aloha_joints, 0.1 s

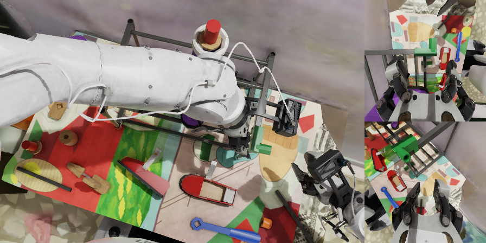R joints -113 -26 105 -117 -33 -33 30, 370 -263 221, 50 64 -58, 78 -62 -1, 34. L joints -31 -86 36 -86 -18 -19 -27, 389 -120 272, -1 -51 -86, -100 -5 4, 95. Camera 221 -5 960, 21 7 -98, 30 -95 0
[-0.535, -1.501, 0.634, -1.501, -0.322, -0.328, -0.466, 0.79, -1.977, -0.457, 1.831, -2.037, -0.572, -0.576, 0.525, 0.29]

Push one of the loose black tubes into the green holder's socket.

[-0.535, -1.505, 0.632, -1.497, -0.324, -0.331, -0.468, 0.80, -2.066, -0.475, 1.884, -2.042, -0.618, -0.594, 0.550, 0.28]
